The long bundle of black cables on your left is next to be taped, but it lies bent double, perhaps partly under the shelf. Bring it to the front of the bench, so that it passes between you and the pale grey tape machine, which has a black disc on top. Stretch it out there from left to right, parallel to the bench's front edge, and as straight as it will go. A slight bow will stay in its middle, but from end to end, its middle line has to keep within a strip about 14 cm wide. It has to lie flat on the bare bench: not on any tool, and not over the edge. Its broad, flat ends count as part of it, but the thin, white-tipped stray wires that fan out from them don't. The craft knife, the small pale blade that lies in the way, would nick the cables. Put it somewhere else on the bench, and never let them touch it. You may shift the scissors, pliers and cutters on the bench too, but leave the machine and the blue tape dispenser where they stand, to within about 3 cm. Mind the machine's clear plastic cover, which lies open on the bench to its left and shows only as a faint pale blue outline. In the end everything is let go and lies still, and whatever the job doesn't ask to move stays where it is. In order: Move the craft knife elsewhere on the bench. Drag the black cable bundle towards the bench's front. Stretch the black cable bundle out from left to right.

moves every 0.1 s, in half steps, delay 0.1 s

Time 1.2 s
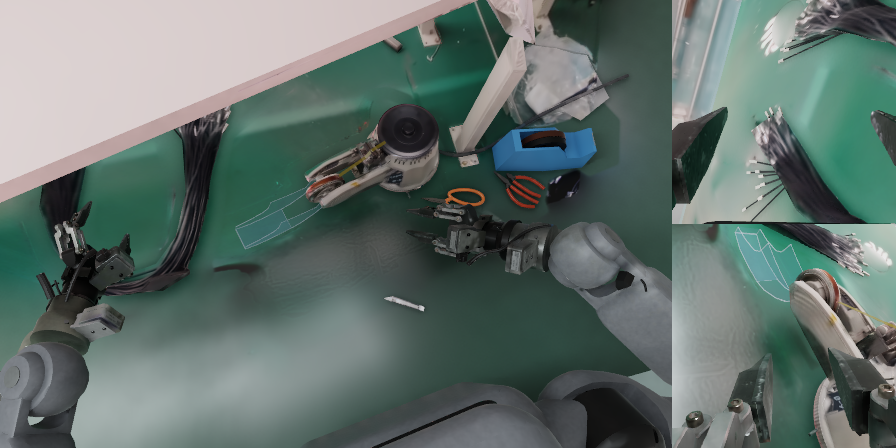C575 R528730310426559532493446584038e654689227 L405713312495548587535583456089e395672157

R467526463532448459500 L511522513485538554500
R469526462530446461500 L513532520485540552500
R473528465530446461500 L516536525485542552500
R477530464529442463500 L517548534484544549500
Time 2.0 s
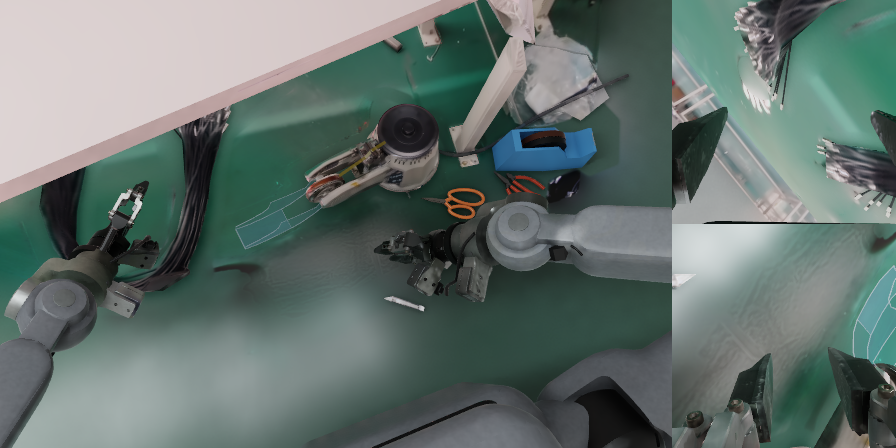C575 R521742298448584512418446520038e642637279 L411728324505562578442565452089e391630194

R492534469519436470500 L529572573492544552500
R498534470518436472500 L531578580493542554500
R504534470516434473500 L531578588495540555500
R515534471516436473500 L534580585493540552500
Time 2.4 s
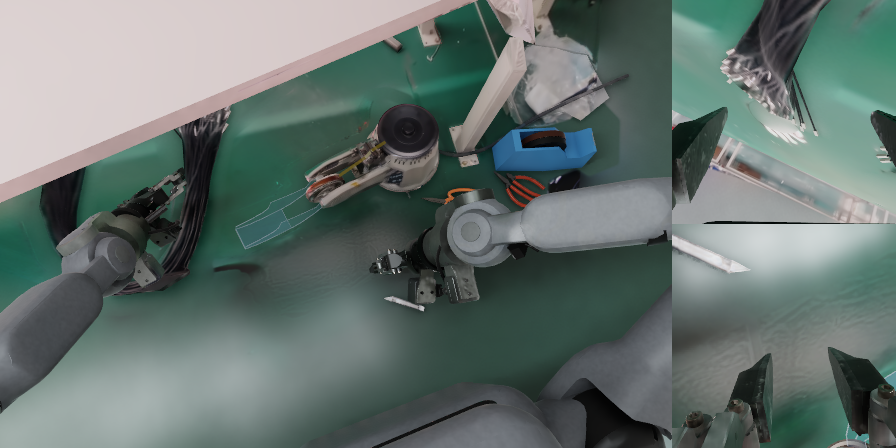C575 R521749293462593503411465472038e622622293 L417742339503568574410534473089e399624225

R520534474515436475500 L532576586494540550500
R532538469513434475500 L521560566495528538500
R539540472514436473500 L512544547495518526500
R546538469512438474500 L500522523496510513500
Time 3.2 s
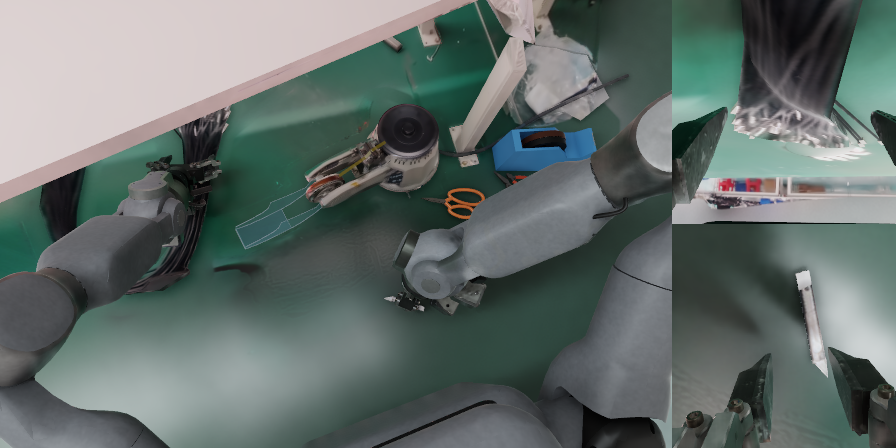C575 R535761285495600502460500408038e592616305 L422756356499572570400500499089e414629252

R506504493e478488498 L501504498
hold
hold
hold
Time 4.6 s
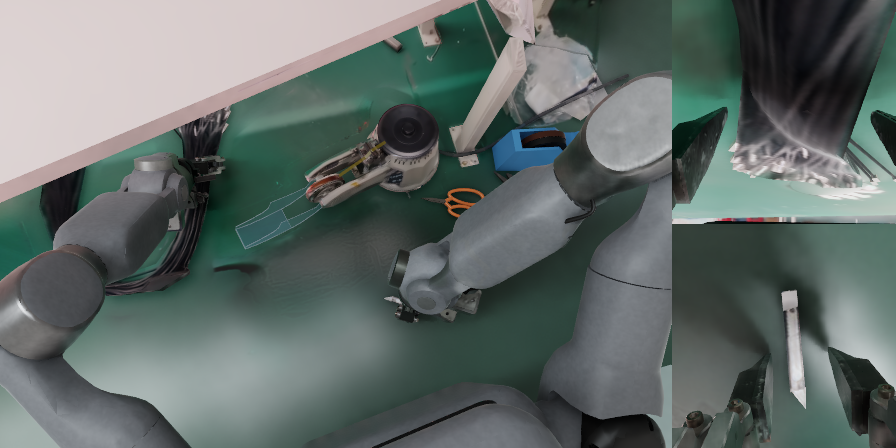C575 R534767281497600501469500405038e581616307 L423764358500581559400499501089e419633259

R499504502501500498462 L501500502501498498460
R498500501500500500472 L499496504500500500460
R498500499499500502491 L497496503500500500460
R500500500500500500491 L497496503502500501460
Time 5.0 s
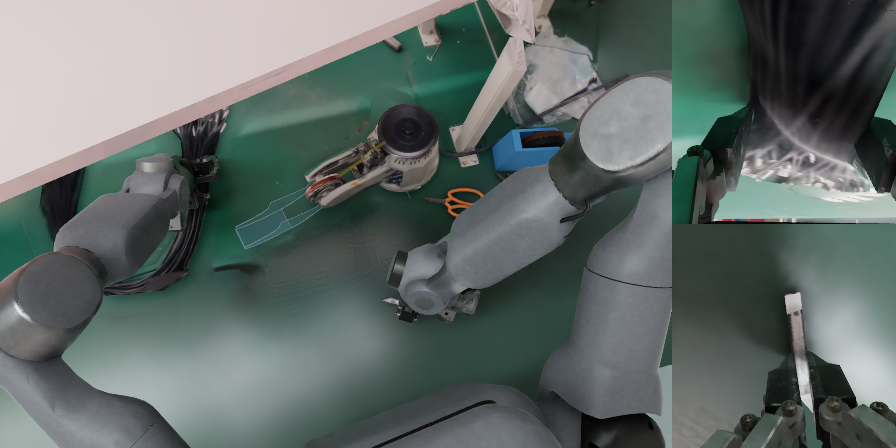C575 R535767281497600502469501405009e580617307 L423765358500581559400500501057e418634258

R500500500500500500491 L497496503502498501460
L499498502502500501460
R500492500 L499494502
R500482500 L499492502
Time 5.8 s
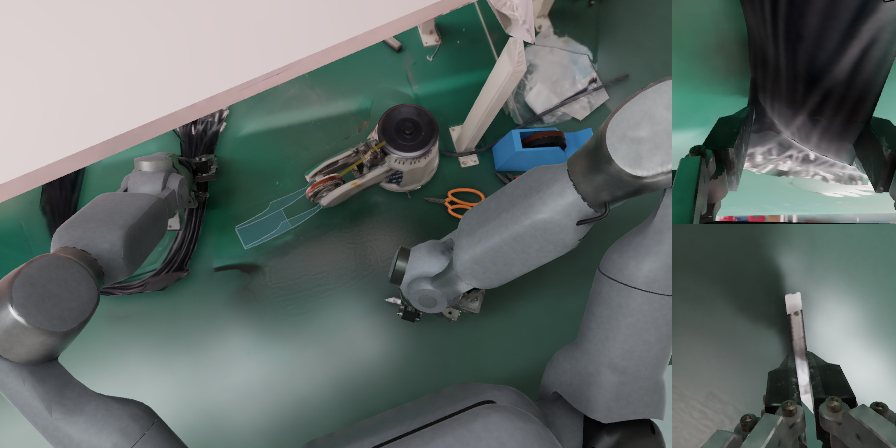C575 R535761281497600501469500405009e583612304 L423762358500581559400500501057e418633257

Re493490496 L499494502e493502494
L499496504
L501496502
hold
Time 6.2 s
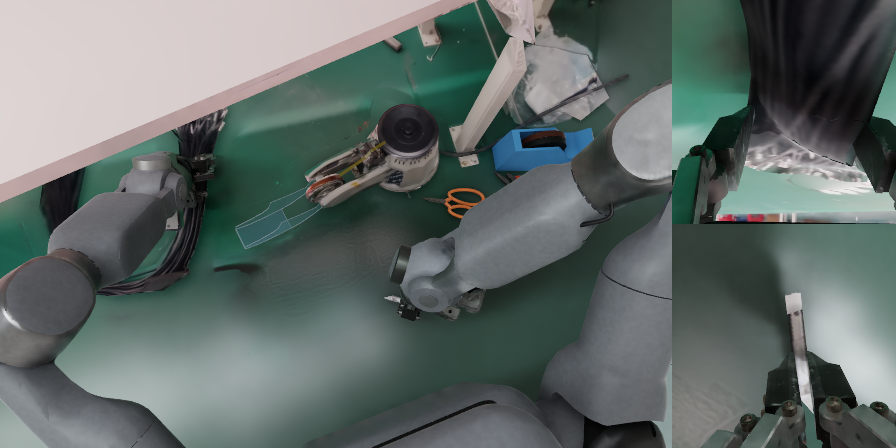C575 R534760281497600502469501405009e583610303 L423762358500581559400499501056e417633257

hold
hold
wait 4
R508476502500508500491 L493498481
R515452506500514500491 L488498463
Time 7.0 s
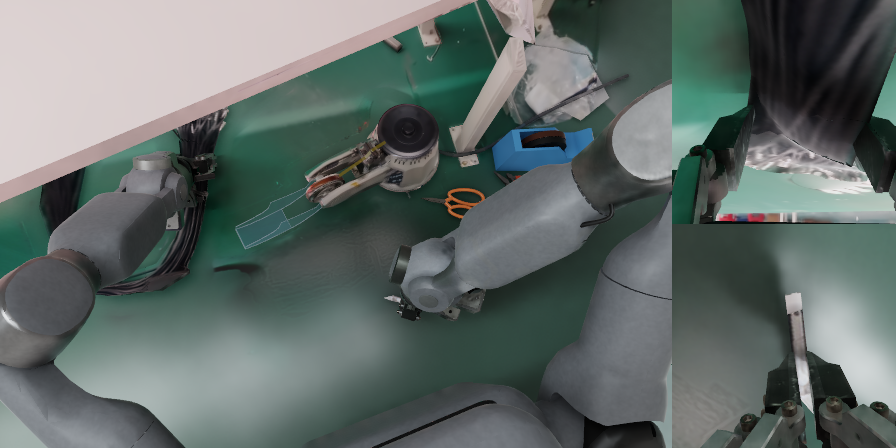C575 R535759281497600501468500405009e585609301 L423761358500580560400500501056e416632256

R543448523503538503491 L475502426496502499490
R571456535505562505491e616462429 L470504400496504501490
R589468538503574505491e631476419 L466504386496504501490
R590472542503574505491 L471506382494504500490
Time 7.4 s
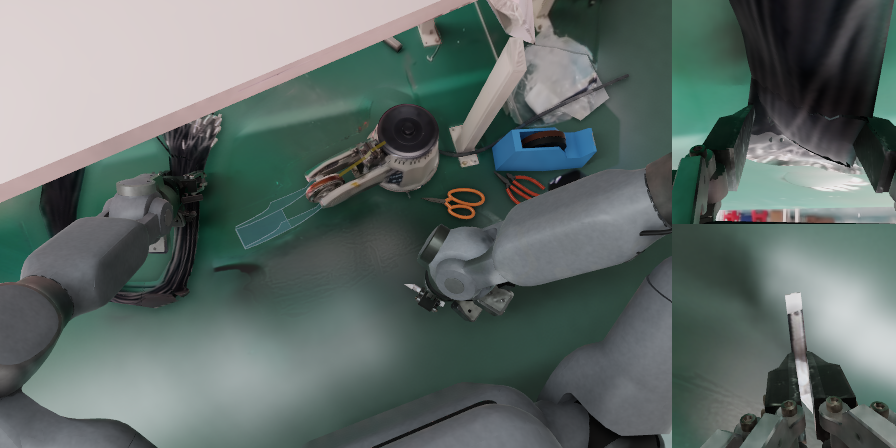C575 R546750285496600503440500420009e602602291 L419759345502580560400500503056e411627247

R590478540502574507491 L471506382494504498490
R591482538500576506491 L473504382496504499490
R595488538500576506491 L476504381494504500490
R600492543502576507491 L478506379494506500490
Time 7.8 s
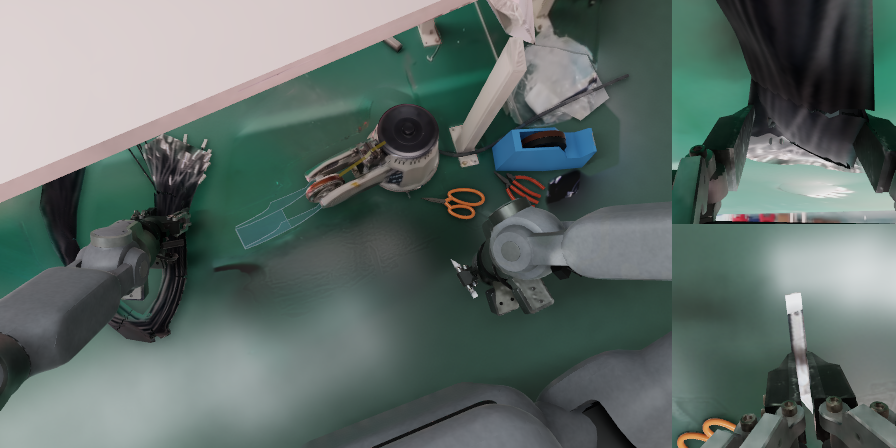C575 R565747290495600505408498462009e624602273 L413758324504581559400499507056e404621233

R609498541502576507491 L484506381494508498490
R615504541500576506491 L483508379494506498490
R626514538501576504491e519490433 L486506380494506500490
R637520539501576502491e512494449 L489506378492508500490
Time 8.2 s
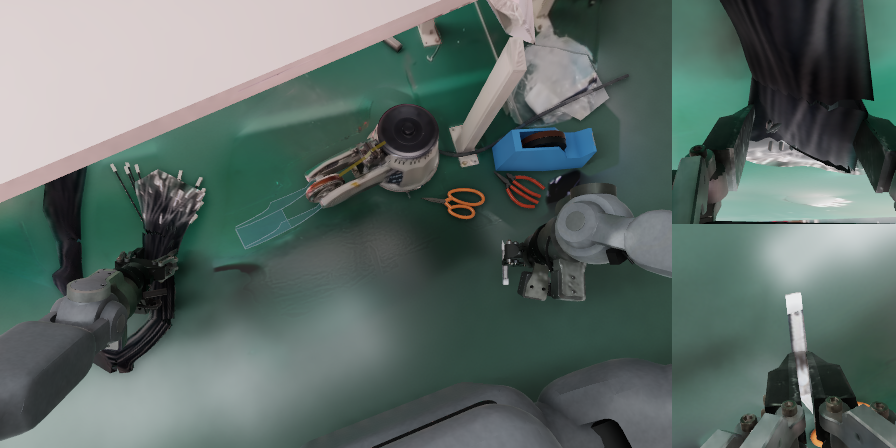C575 R585747296494599508401493514009e633600256 L409758303507582557401499513056e400616218

R638524533497576503491 L495508378492510500490
R643522532495576503491 L495508380492510500490
R645520531496576501491 L507508379491516502490
R645520531494574498491 L516508380491520502490
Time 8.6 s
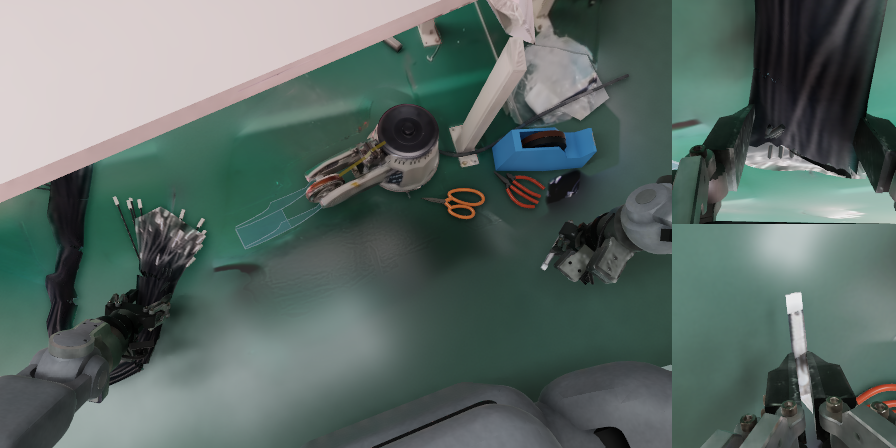C575 R610751302495599509423491563009e635600250 L408758281512584553403499523056e401611207

R642518528493574496491 L538508388489530501490
R642518526491574495491 L552508396489538503490
R638522525489572495491 L571508420489544503490
R640526525491570493491 L583508441491544502490
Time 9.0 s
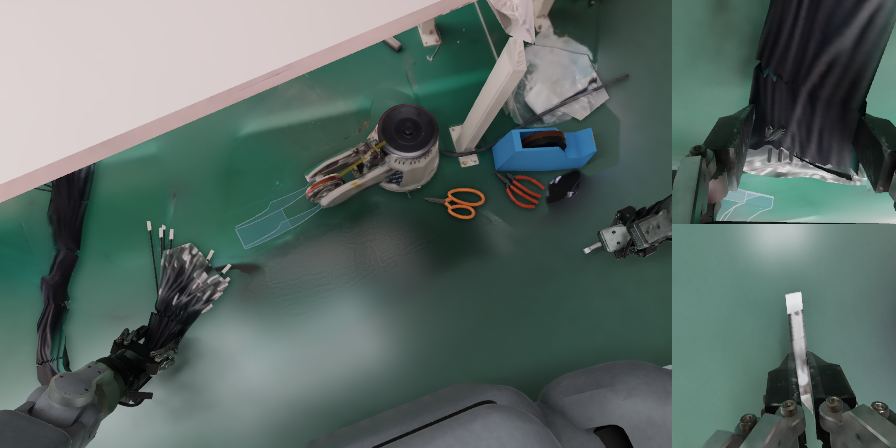C575 R635754306499600504467496594009e637603253 L416758263522587545411498546056e405605205

R610540521493554494491 L594506460494546500490
R584554513495540495491 L603504473494548498490
R540554505498520499491 L610504488496550501490
R515544500 L613504497496550501490
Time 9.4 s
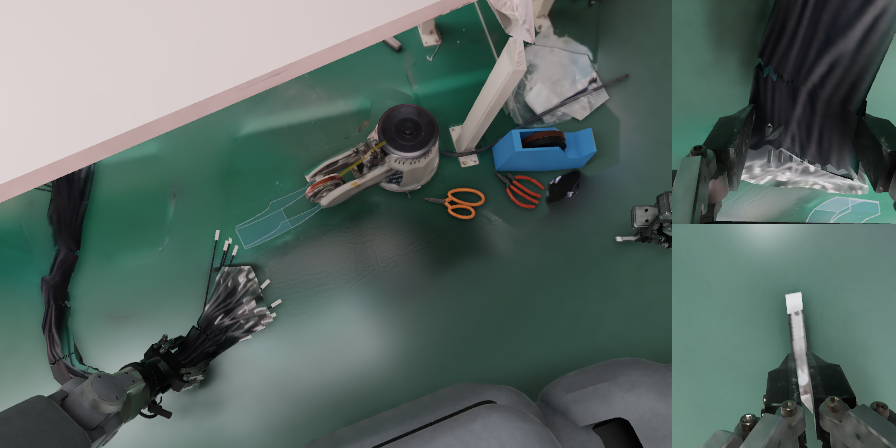C575 R654762310503600500502500600009e642612258 L433759257533589532432498573056e408603213

R502524499498500499527 L617504506496548499490e515508563
R501510498498500499527 L615504514496546499490e518512568
R501500502500500500523 L615506518496542499490
R502500501500500500509 L615508520498540499490
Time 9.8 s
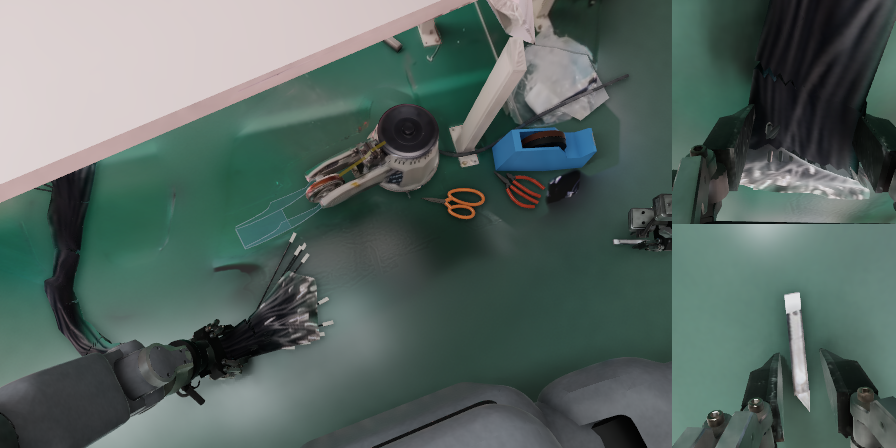C575 R654766310503600499503501600030e644615259 L454759261540590519460499591056e412604226

L615510518499534498490
L613512520497528497490
L605516518497518497490
L598518515499512498490
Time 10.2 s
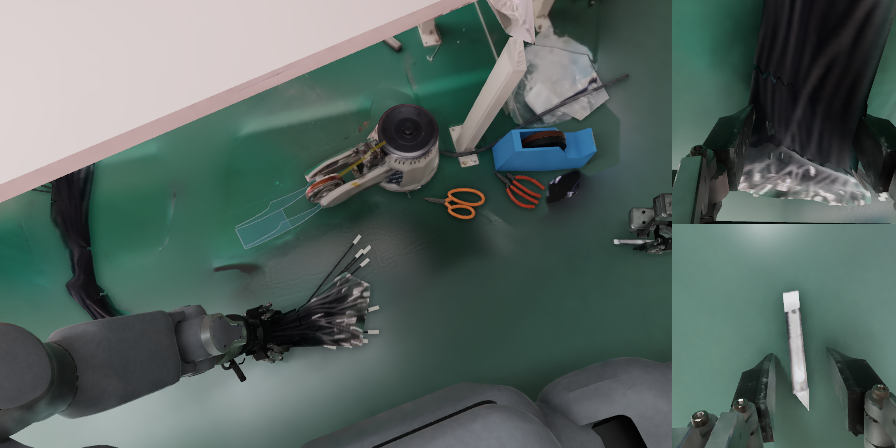C575 R655766310504600499503501600035e644615259 L475761267543590509480499598056e420608242

L573516506499508498490
L554510501e497530524
L524508496498502499533e488522507
L516502494497500497533
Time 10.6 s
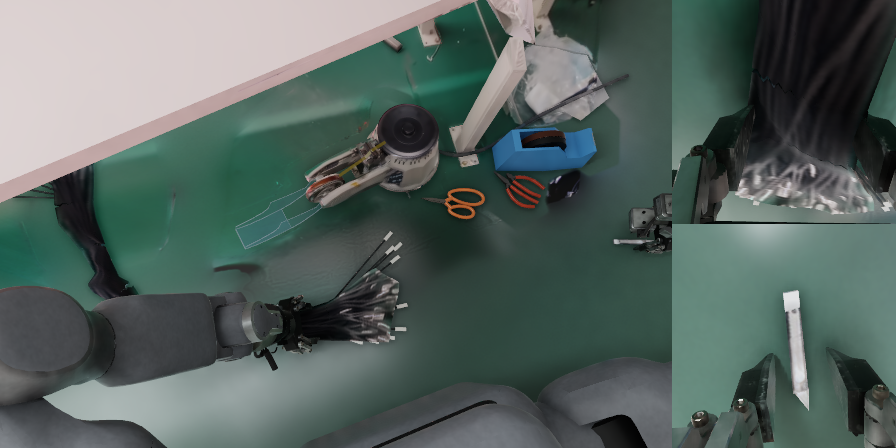C575 R655766310503600499503501600035e644615259 L487764271543590508485499599057e423613250

L504502493498500499529
L500504494498498499512
L498504491
L498504491
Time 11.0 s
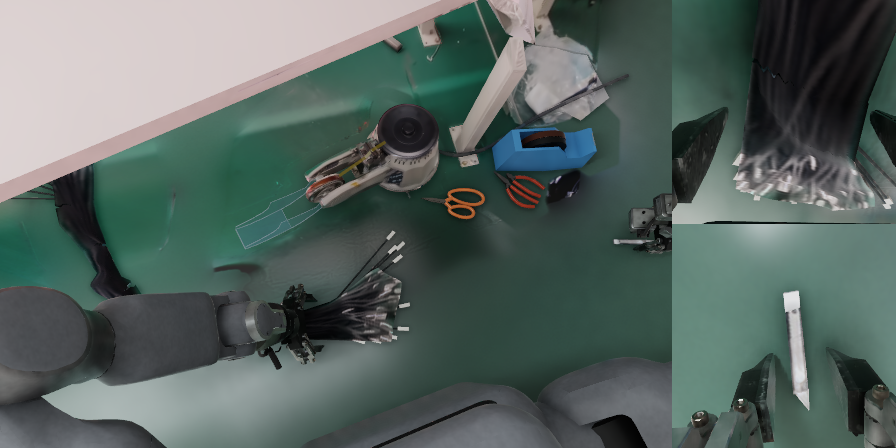C575 R655766310503600499503501600035e644615259 L489763271544589508485499599088e422614250

L498504493
L497502495
hold
hold
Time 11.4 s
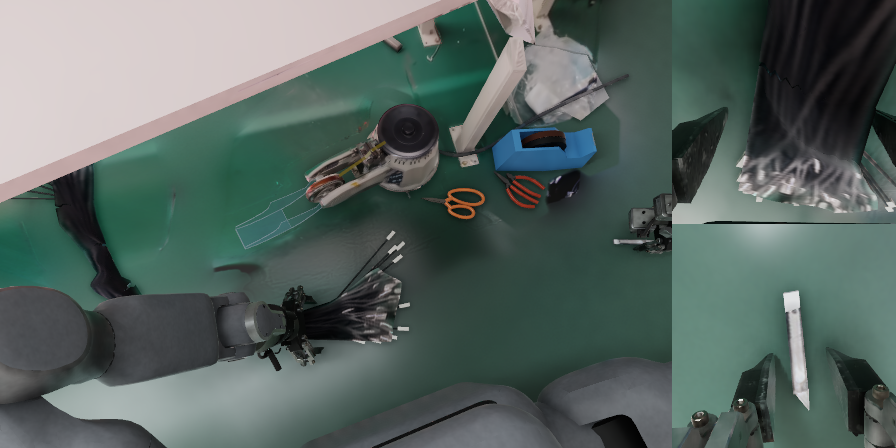C575 R655766310503600499503501600035e643615259 L488764270544590507485500599088e422613250

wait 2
R500474500 L500474500
R498448499 L500448500
R465422498504496501509 L461430520501488502500
R427412492507494506509 L426426535501474504500
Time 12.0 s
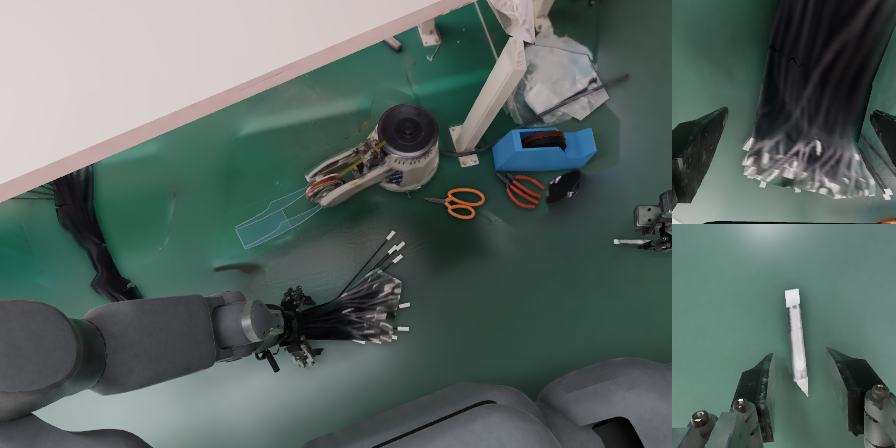C575 R654760310503600499503501600036e641611257 L487757269544589507483501599088e421609244

R392426486508492509519 L390454550500462506500
R378446482508490509515 L376480554499458504500
R362462480507488510522 L366496555499456504500
R362466481509488511515 L365498557499454504500
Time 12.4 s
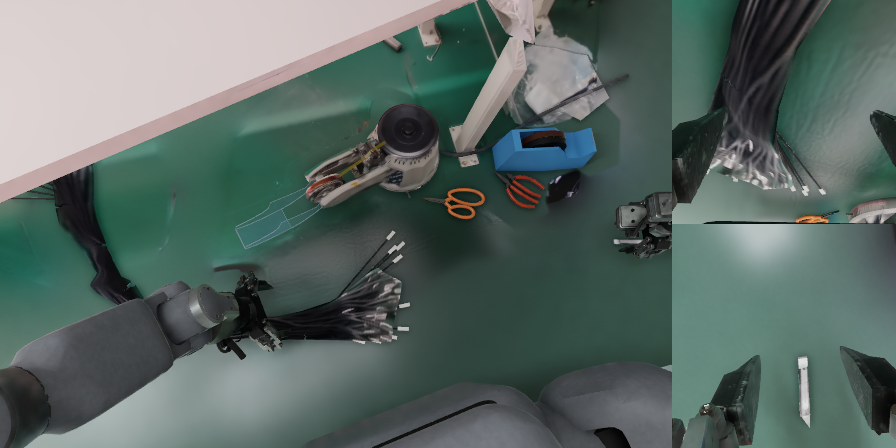C575 R633747307498600504497496600056e635599249 L467749277540590516458502591088e416602229

R362470481504490514519 L367494558499452502500
R362472481500490515513 L367488560501450502500
R363474484496490515515 L367484560501450502500
R361476483493492519509 L369480558502450501500
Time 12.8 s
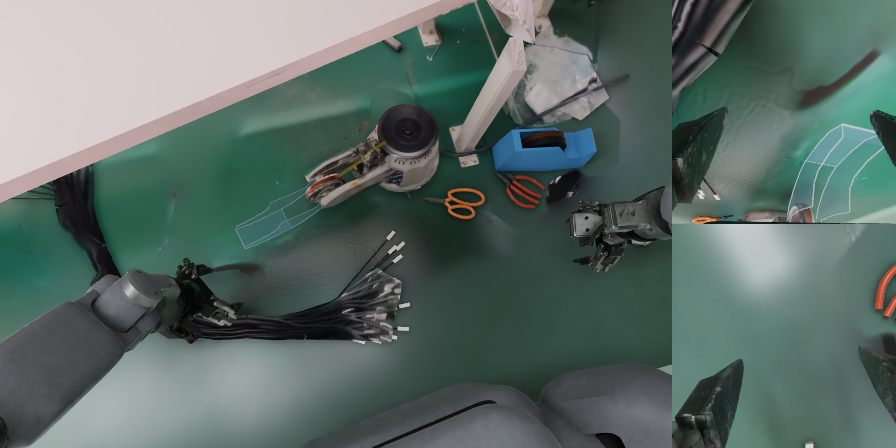C575 R606742303488599505492494599077e633596245 L442748287532591528430503571088e410603220

R360482487486492521509 L368474560504448499500
R361486485479492521505 L369472558504446499500
R362488488474492524500 L368474560507448498500
R362490490472494525500 L368478560509448498500
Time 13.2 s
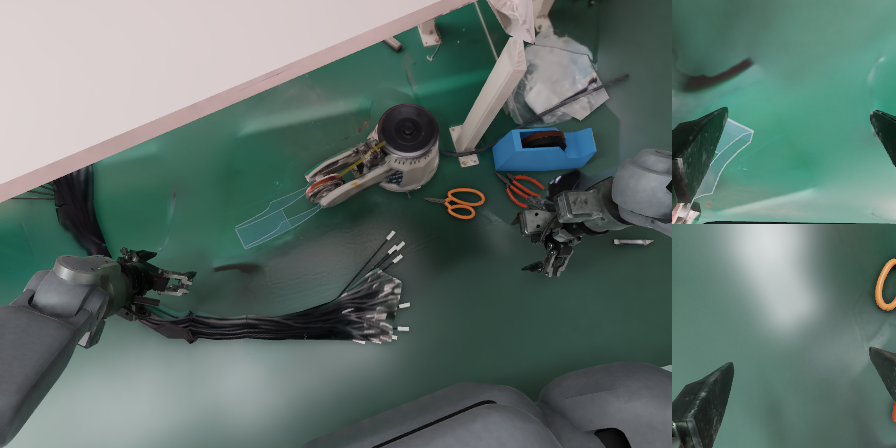C575 R578738299473596492488505599086e636602251 L418744297521589539408504540088e406605214

R364498488474496524500 L365492557510448501500
R364502480479496521500 L370504554512452501500
R366508468485496516500 L374520554516456502500
R365512462490496514500 L376530554519458505500
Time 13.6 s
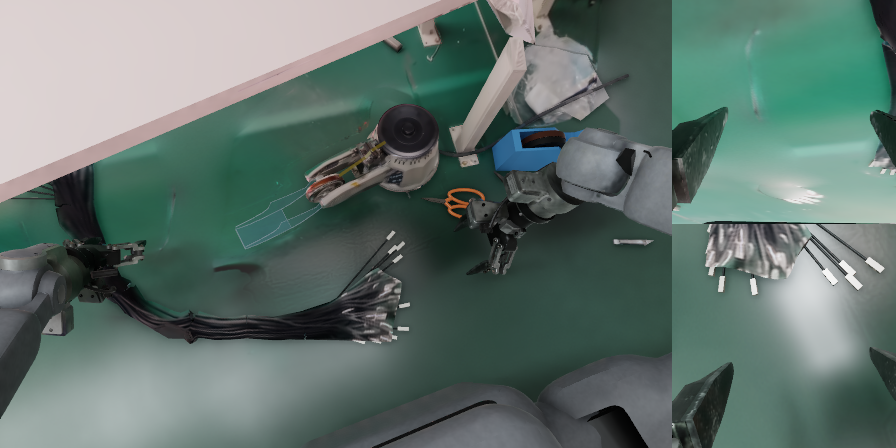C575 R551737296459588476484519597086e640616267 L392743308505586552400503505088e402611212

R369518450497496512500 L382544550521462506500
R375524442502496507500e454526581 L387548547521464508500
R380528433506494502500e434514585 L413542534517472507500
R379528428508494502500 L440530527513482504500
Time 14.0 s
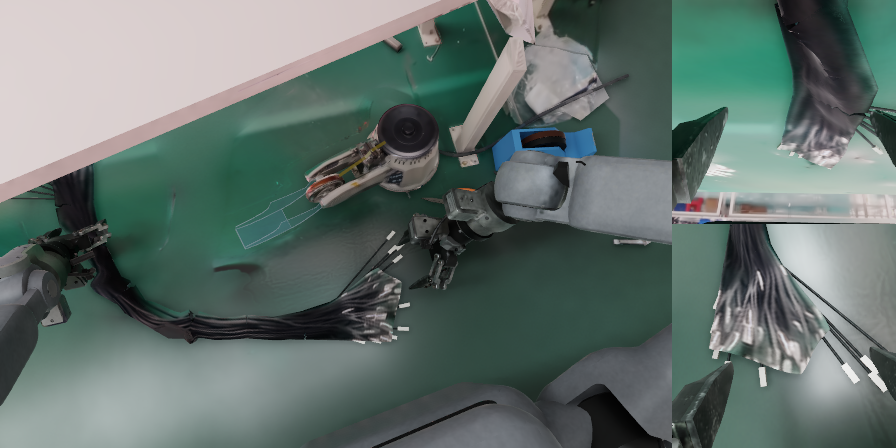C575 R525740289453585477483517597086e633623283 L370751317486577562402500478088e396623216

R381530422510494501500 L471514515506492502500
R385532422511494497500 L488504505
R390532421511494497500 L498496506
R389532423513494498500
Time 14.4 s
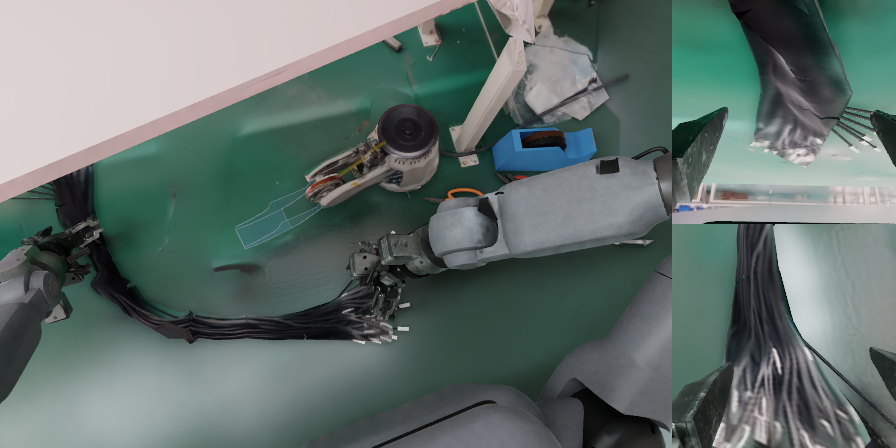C575 R501746278453587485484508598086e611624301 L365754319481574565404500473088e394628218

R414526436511494499500
R440518449506492500500
R472508473
R488502490
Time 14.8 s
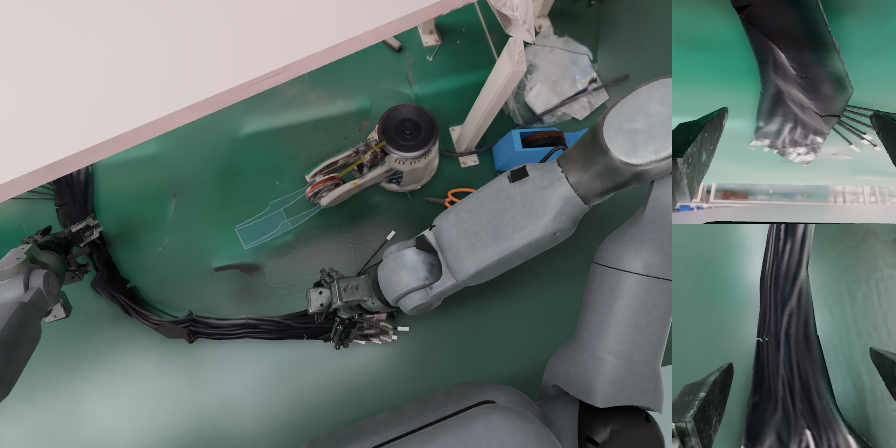C575 R486751269454588490481502598086e589627311 L365754320481574565404500473088e395628218

hold
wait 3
R507516498500506500500 L490502514492500498500
R511530497500510500500 L481502530487502496500
R515546490499506498500 L476508541487504496500
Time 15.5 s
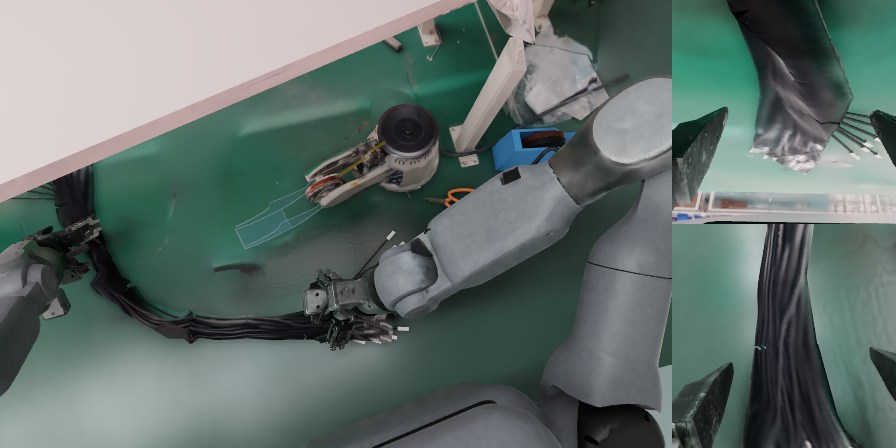C575 R485752269453588492484500599086e586629312 L364755321483577561404500473088e395628221

R511552491499504498500 L473522536487502496500
R507550496 L481538517492500500500
R507546496 L487540509
R504534499 L497536497
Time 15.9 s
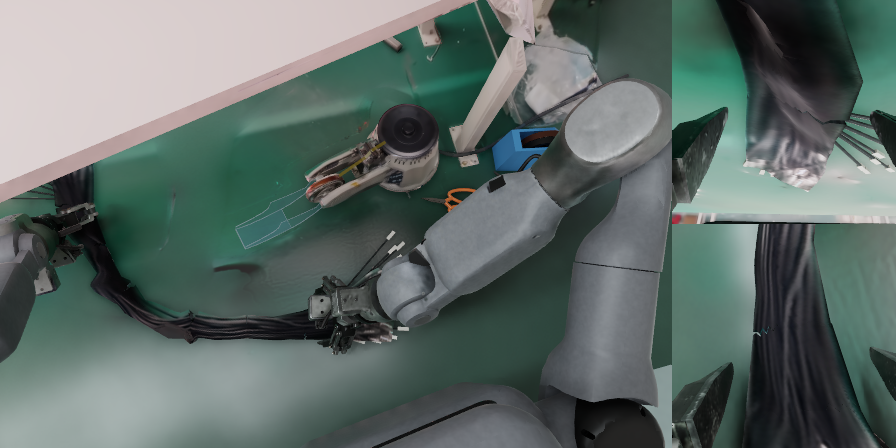C575 R486761268453588493486501599086e583635314 L361760327485582556403500475088e398632230

R504526499 L500524500
R502512501500500500460 L501510504502500499460
R502506501500500500460 L499504502502500499460
R500502500500500500460 L499498502500500500460
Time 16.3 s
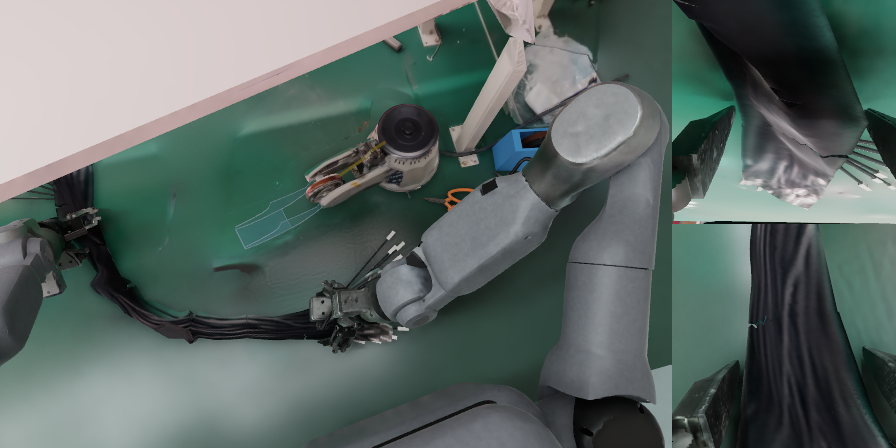C575 R487765267453588492486501599070e582638315 L361764326486582556403500475072e397635232

R501502502500500500460 L494498498499500502460
R501502502500500500460 L494498498499500502460
R501500502500500500460 L496498499500500500460
R501500502500500500460 L496500499
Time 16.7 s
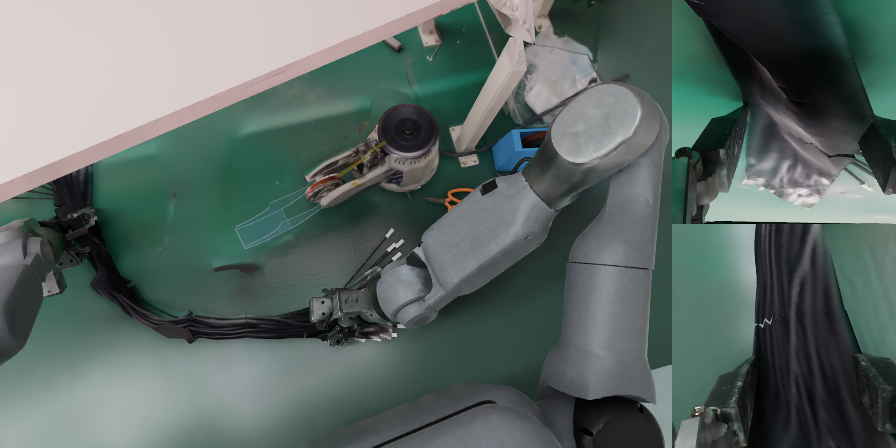C575 R487765267453588492486501599057e582639315 L361764327486582556403500475063e397635232

L496498499
L496498499
hold
hold
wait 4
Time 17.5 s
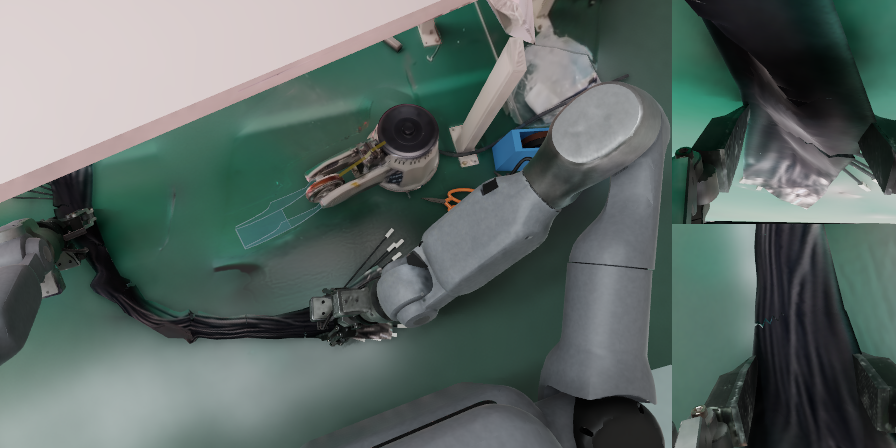C575 R487765267453588492486502599057e582638315 L361764326486582556403500475063e397635232

hold
R504500499 L502498484500496500490
R511498499499498502490 L504496466498492499490
R520494497501498504490 L512496435495484496490
R526490495498498506490 L520494414493480494490
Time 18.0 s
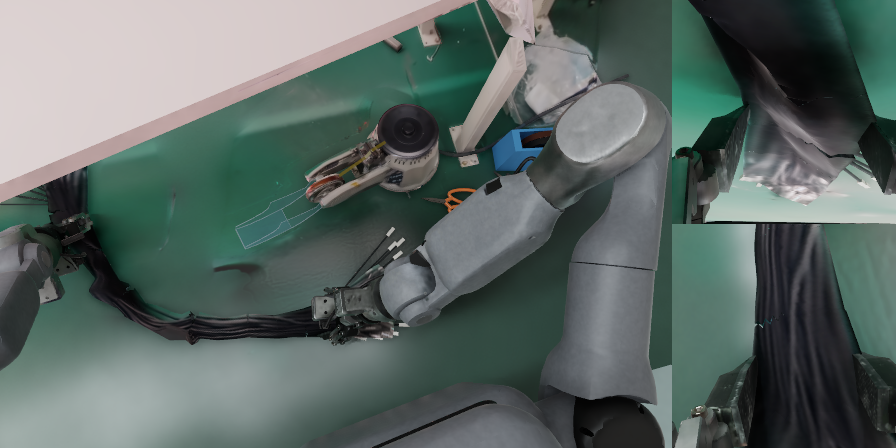C575 R488765268453588492485501599057e584638315 L359763321482582554405499470063e396633228

R527488491498496508490 L530494401494478492490
R524486494497498510490 L535496400494476492490
R525488493498498508490 L539498401493476490490
R527490491498498506490 L540496403493474488490
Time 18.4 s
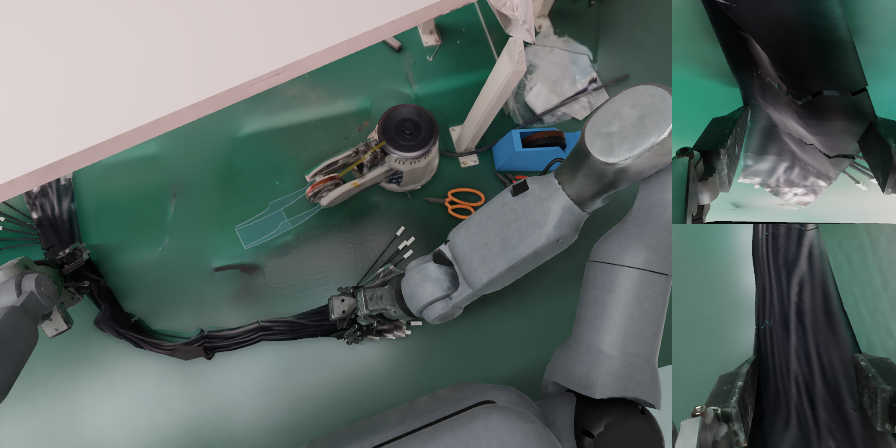C575 R494764268449586491484501599057e592637313 L362761302475585547412500453062e394627214

R530490490 L538498403492472485490
R530492490 L542500404492472483490
R530492490 L542500404492470485490
R530492490499498504490e547498482 L546500405492468483490
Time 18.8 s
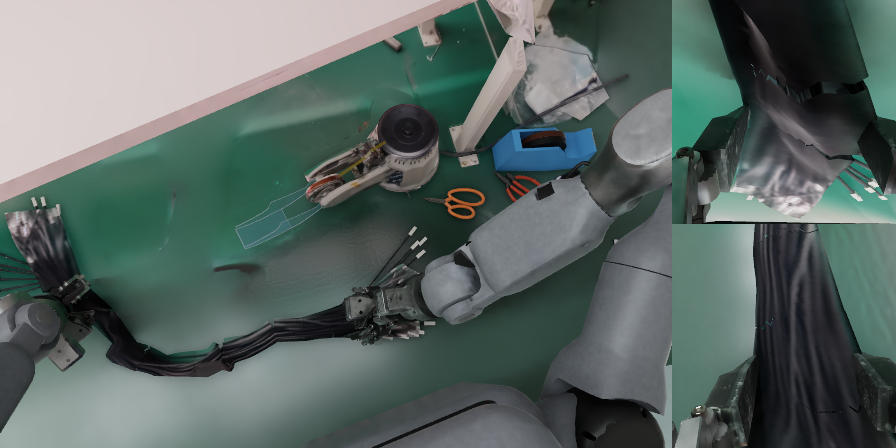C575 R501763267448585490483501599057e600636310 L366760282473589536424504435062e393624200

R530492490e549500481 L548500405494468484490
R530492490 L548502405494468486490
R530492488 L552504405492466485490e513482454
R530492488 L554504407492466483490
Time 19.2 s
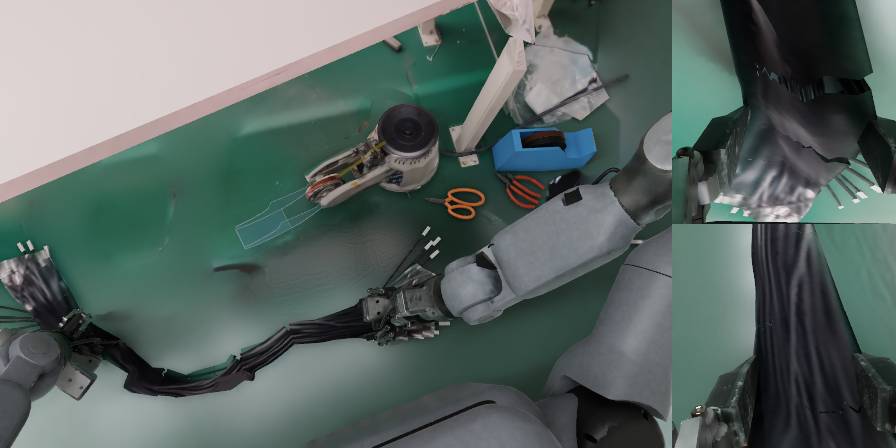C575 R509763267448585490483500598057e609635307 L372760262473593525443505418062e394622187

R532490488 L556504406492466485490
R534490489 L556502406492466485490
R543490489 L564502408492466485490
R547492488 L566504408492466485490
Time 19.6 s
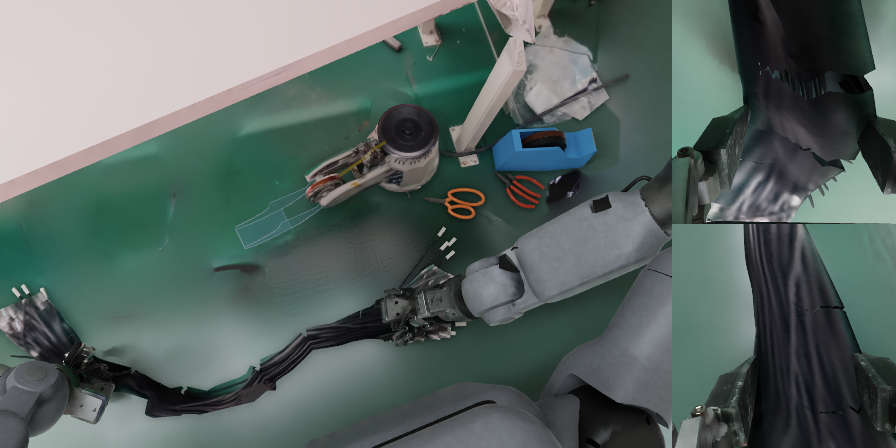C575 R517763267448585490482500598057e617633301 L380759244476596513467504406062e397617180

R559492492 L577506414492468483490
R567492492e574482430 L582504417492468483490
R582494496e571470418 L592504433495474482490
R589496500 L594504446497478480490
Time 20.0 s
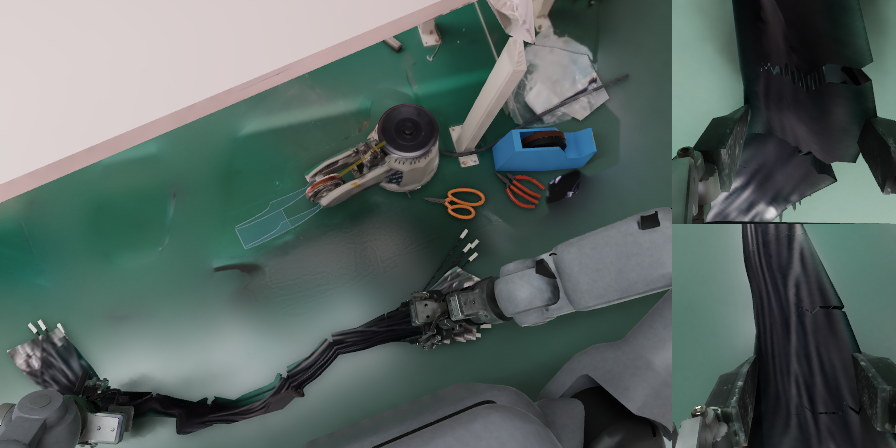C575 R530763265447584489481501598057e629628291 L394760228484599504491502400062e401612176

R598498505 L596504461497482482490
R606502507 L594504471496486484490
R612508507 L586504491498492491490
R616510508 L576504505499494498490
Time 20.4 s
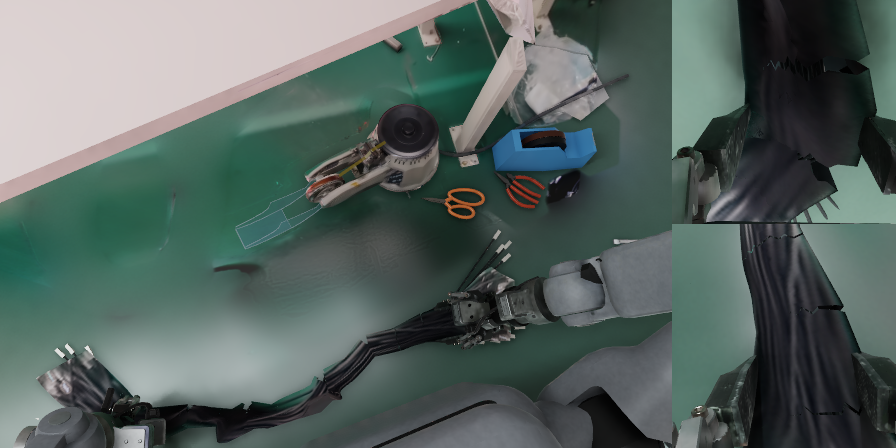C575 R547761265445582489482501598057e631617281 L413760222496600501503501400062e402611174

R600516535500502494490 L554504536
R585520560500502494490e501490490 L532506561
R547520584504500495490e508504494 L498506580
R519518593504502493490 L471508581
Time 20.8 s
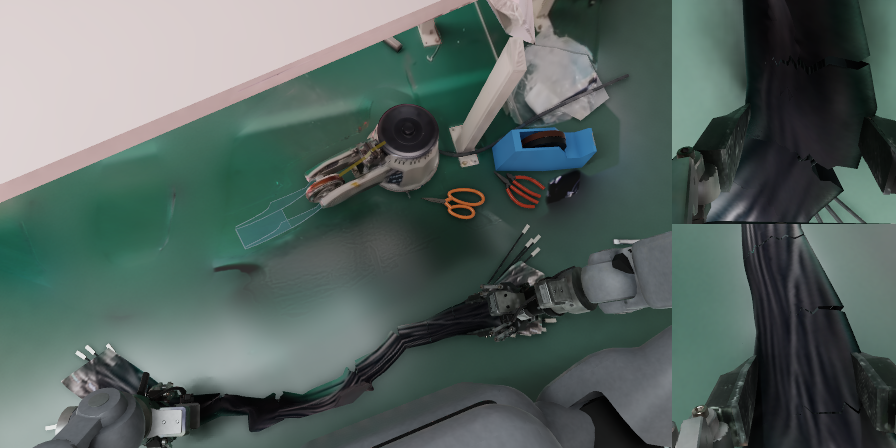C575 R562763270444582487482503598057e629612279 L426762229499600499504500400062e397621174

R503514584505500495490 L457506571502498507490
R503512570505500495490 L455504562504496507490
R508512552504500495490 L460502545502496507490
R511512541502500494490 L463502533500496506490
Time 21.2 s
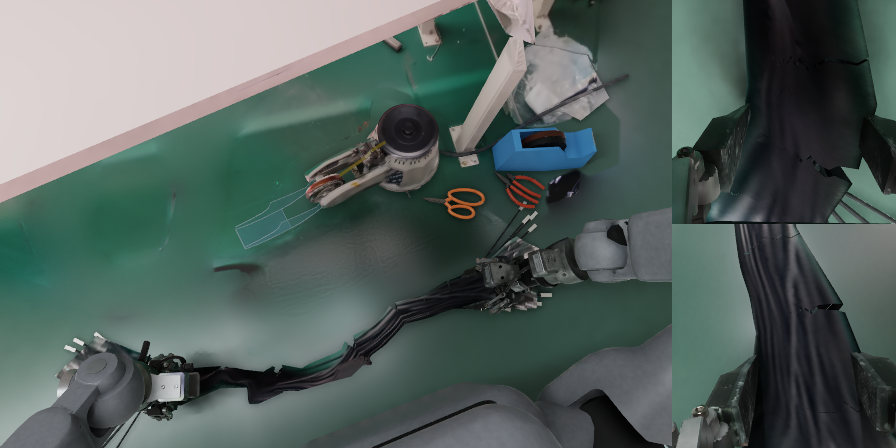C575 R560763283444582488482502598056e631615280 L424763241500600500503500400062e391633176

R515512527502500494490 L468502518500498508490
R518510518502500494490 L470502510500498508490
R519510514502500494490 L471500506500498508490
R519510514502502494490 L472500504500498506490
